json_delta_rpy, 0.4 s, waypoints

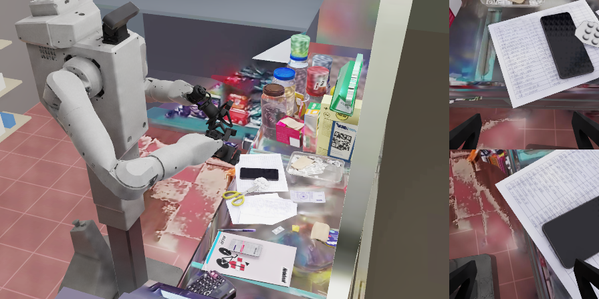R 473 153 92, 9 63 -77, 99 -17 -2, 89. L 420 279 146, 68 5 -73, 7 -100 0, 82. Base. Head 0 36. Camera 1086 -1411 1284, -31 77 -56, 93 37 0

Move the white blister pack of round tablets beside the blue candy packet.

{"right": {"position": {"x": 0.2, "y": 0.2, "z": 0.5}, "rotation": {"roll": -0.1, "pitch": 0.2, "yaw": 0.0}}, "left": {"position": {"x": -0.5, "y": 0.0, "z": -0.6}, "rotation": {"roll": 0.3, "pitch": 0.6, "yaw": 0.6}}, "base": {"forward": 19.0, "left": -3.8, "turn_left": 0.0}}
